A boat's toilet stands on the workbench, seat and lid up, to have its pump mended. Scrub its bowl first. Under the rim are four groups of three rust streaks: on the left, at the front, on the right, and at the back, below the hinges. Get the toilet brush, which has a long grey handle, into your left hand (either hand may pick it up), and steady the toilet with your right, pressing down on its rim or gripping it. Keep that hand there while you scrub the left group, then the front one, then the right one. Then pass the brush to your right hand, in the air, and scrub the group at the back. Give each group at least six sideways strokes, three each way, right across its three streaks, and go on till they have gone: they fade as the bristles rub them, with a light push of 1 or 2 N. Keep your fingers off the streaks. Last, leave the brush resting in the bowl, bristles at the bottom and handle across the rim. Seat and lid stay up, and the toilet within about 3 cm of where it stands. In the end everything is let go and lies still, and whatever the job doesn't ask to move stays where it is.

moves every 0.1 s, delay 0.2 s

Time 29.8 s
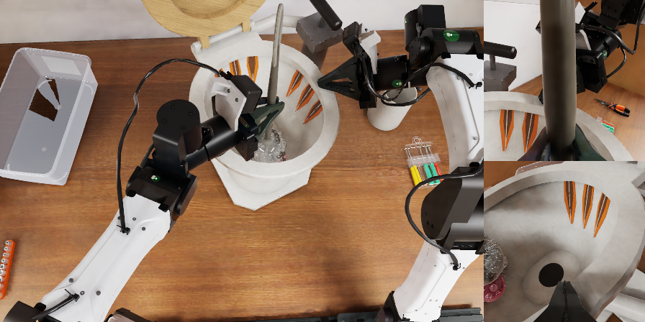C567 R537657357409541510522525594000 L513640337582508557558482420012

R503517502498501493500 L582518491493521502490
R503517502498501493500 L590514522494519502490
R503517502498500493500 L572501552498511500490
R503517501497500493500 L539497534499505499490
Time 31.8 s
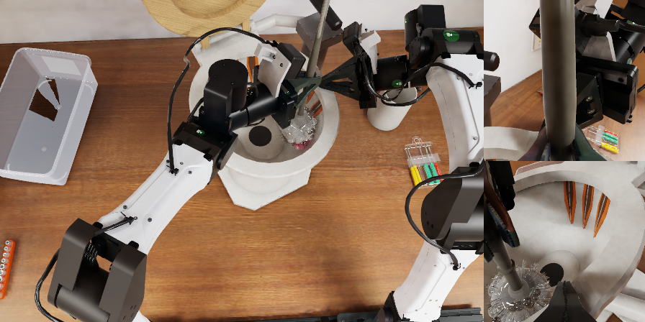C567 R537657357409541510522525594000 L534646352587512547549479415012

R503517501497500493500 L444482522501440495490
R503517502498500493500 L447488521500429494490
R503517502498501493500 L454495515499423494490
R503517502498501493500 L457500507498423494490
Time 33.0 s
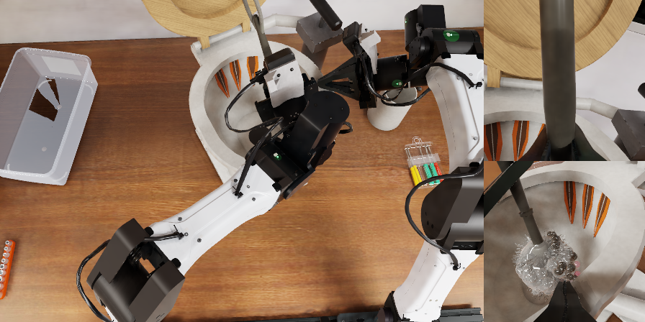C567 R537657357409541510522525594000 L512643358470511595591474532012

R503517502498501493500 L500495494501497499490
R503517502498501493500 L501496495
R503517502498500493500 L501496497
R503517501497500493500 L501498498
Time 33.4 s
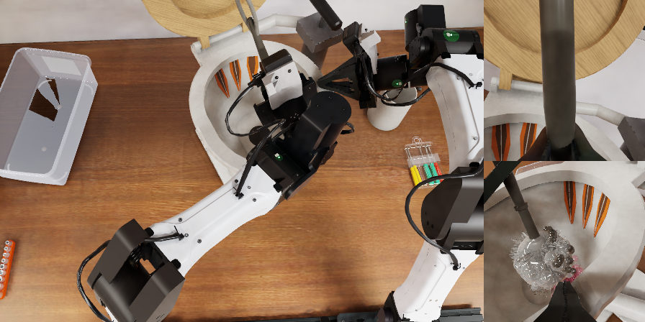C567 R537657357409541510522525594000 L510641357465509593589472537012

R503517502498500493500
R503517502498501493500
R503517502498501493500
R503517502498500493500
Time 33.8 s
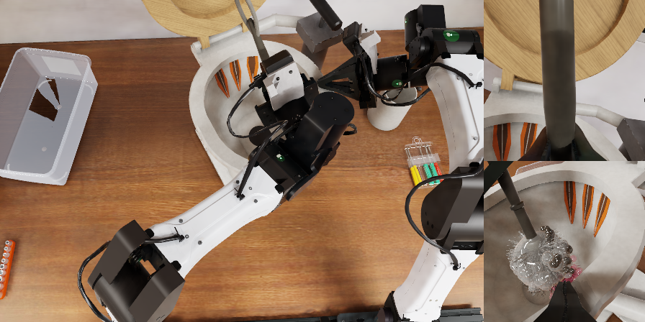C567 R537657357409541510522525594000 L511641356464509593588472537012

R503517501497500493500
R503517502498500493500
R503517502498501493500 L487500531501493499490
R503517502498501493500 L474499561502486498490
R503517502498501493500 L479505556502488499490
R503517501497500493500 L488515535499493501490
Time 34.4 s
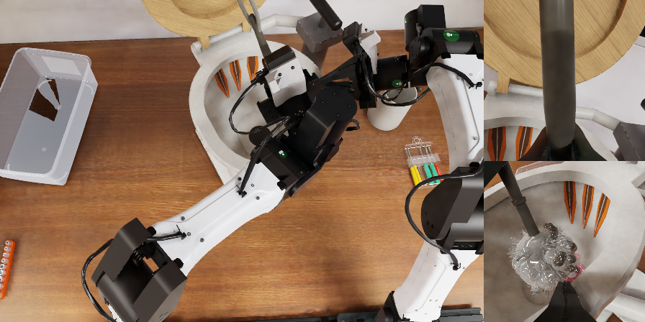C567 R537657357409541510522525594000 L511640357464509593588471537012

R503517501497500493500 L530513486498507502490
R503517502498500493500 L564510453498519501490
R503517502498501493500 L560509429497524502490
R503517502498501493500 L540504419497525501490
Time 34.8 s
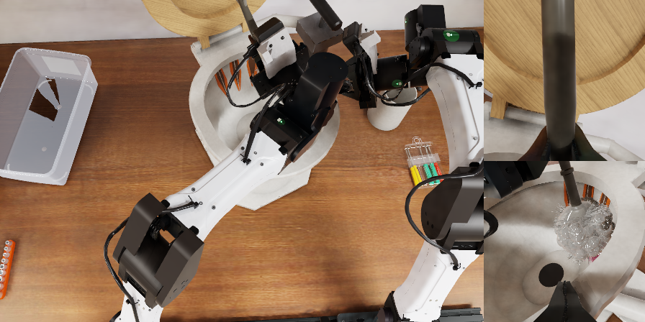C567 R537657357409541510522525594000 L508640368453507588584472547012

R503517502498500493500 L526501456499518497490
R503517501497500493500 L516500495500508496490
R503517502498500493500 L493509549501496495490
R503517502498501493500 L473511585503486494490
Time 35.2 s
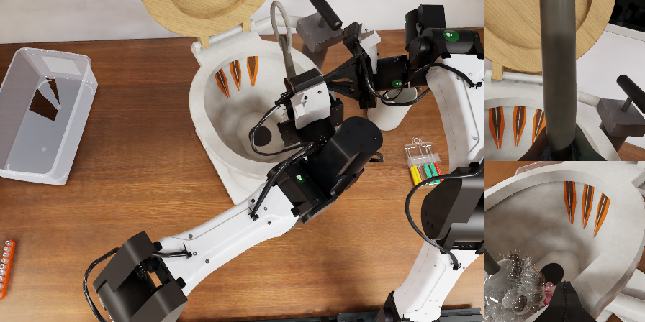C567 R537657357409541510522525594000 L520639347469508595592476532012

R503517502498501493500 L454513579502485494490
R503517502498500493500 L445512556501488495490
R503517501497500493500 L486508521501500496490
R503517502498500493500 L526504503501508496490
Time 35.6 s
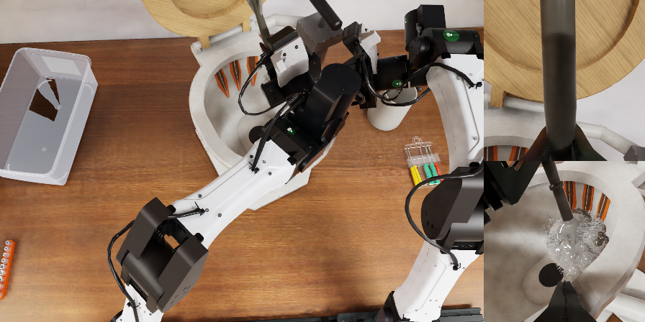C567 R537657357409541510522525594000 L510639366454507588585473546012

R503517502498501493500 L554504464500518498490
R503517502498501493500 L572505430498527500490
R503517502498500493500 L553506424497526500490
R503517501497500493500 L525498437498521498490
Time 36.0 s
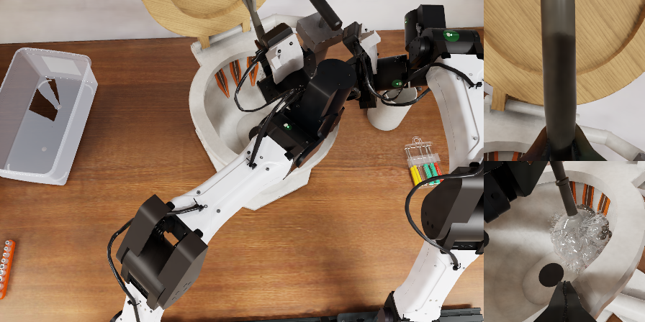C567 R537657357409541510522525594000 L511641364455507589585474545012

R503517502498500493500 L508501491500509494490
R503517502498501493500 L508508532501501495490
R503517502498501493500 L481512568502490495490
R503517502498500493500 L454515588502484494490
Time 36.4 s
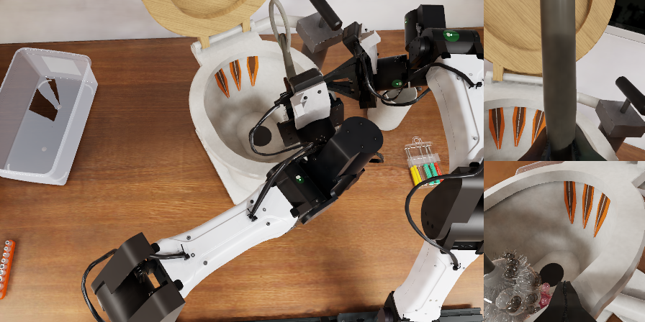C567 R537657357409541510522525594000 L520638348468508595591475533012

R503517501497500493500 L452513566501488495490
R503517502498500493500 L463509538501494496490
R503517502498501493500 L514506499501507497490
R503517502498501493500 L552507478500516498490
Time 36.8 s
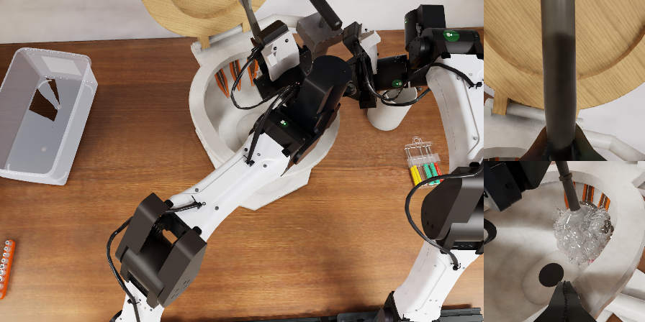C567 R537657357409541510522525594000 L505640369450507587582473550012

R503517502498500493500 L560506444498523499490
R503517501497500493500 L558505416496528501490
R503517502498500493500 L537502434498523498490
R503517502498501493500 L517496465500514496490
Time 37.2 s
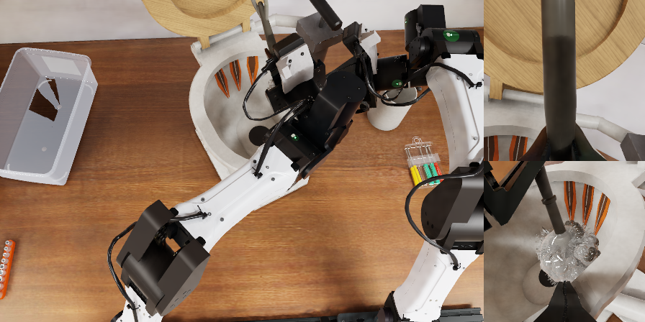C567 R537657357409541510522525594000 L512641364456507589586475545012

R503517502498501493500 L499505525501501494490
R503517502498501493500 L490514565501492495490
R503517501497500493500 L465513578502486494490
R503517501497500493500 L442514572502485495490
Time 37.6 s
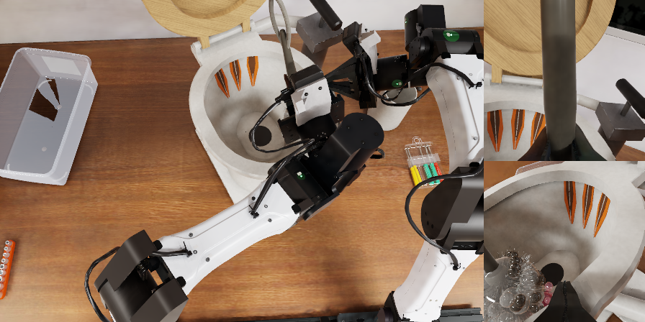C567 R537657357409541510522525594000 L520638348468508595591475533012

R503517502498500493500 L467511542502494495490
R503517502498501493500 L495504520501500497490
R503517502498501493500 L540505478499513499490
R503517502498500493500 L570507447498523500490
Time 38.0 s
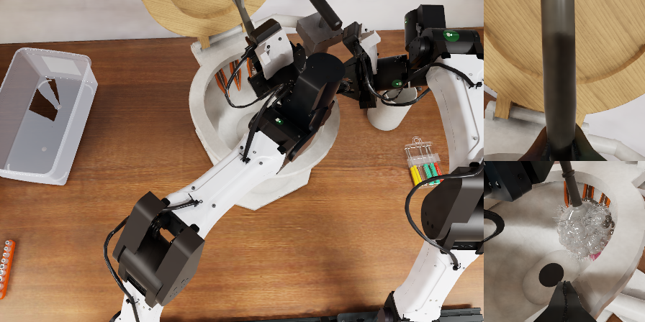C567 R537657357409541510522525594000 L504640370450507586582472550012

R503517501497500493500 L560506427497525501490
R503517502498500493500 L534500422498524499490
R503517502498501493500 L518499463500515495490
R503517502498501493500 L513501502501507494490
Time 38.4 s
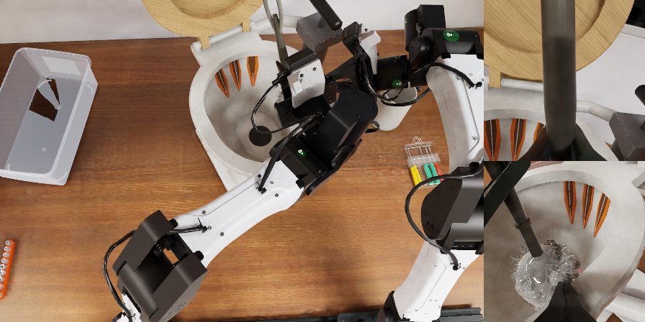C567 R537657357409541510522525594000 L518641354464508593590478537012

R503517502498500493500 L492510553502494494490
R503517501497500493500 L471512587503486493490
R503517502498500493500 L453513578502485494490
R503517502498501493500 L447511552501489496490
